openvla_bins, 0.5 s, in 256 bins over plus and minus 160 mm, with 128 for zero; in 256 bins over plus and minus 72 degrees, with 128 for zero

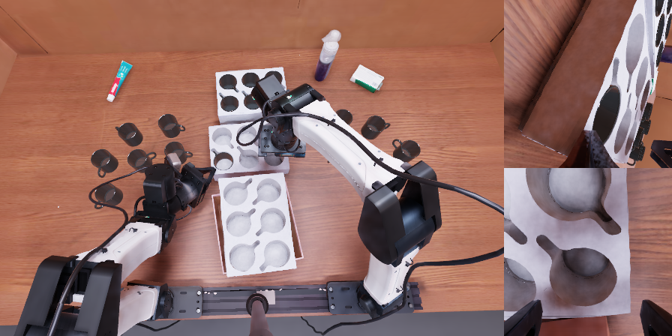R 67 -43 749, -4 27 96, 100 2 3, 62. L -106 10 769, 52 -45 72, 34 -67 -66, 0. Camera 795, 0 -33 -94

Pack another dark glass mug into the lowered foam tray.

234 121 128 131 130 124 208 128 128 128 128 128 128 0
